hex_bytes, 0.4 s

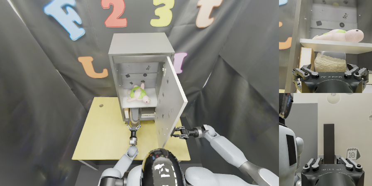R 226 768 320, -98 -17 -8, -8 0 100, 30. L -53 1026 575, 2 -28 96, 100 -6 -4, 101. Camera 1266, 0 74 67, 100 0 0

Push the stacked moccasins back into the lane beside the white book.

800800800800800800FFF88381A55756279D750669
